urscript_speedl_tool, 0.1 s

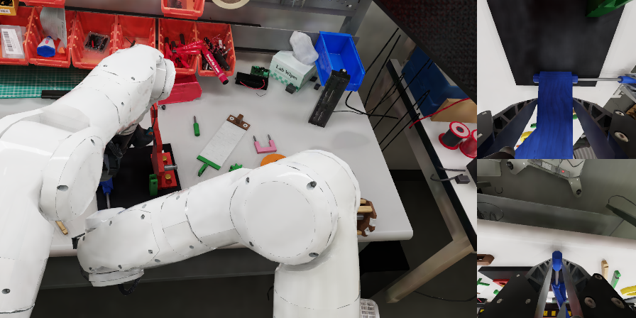R -122 828 395, -14 87 48, -96 0 -29, 14. L -178 788 525, -33 94 -10, 30 0 -95, 52. Camera 858, 15 79 60, 98 -18 0

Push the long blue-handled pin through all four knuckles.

speedl(in_tool([-0.012, 0.000, 0.006, 0.00, 0.00, 0.00]), a=5) # right
rq_move(255) # right
speedl(in_tool([0.000, 0.000, 0.000, 0.00, 0.00, 0.00]), a=5) # left
rq_move(221) # left
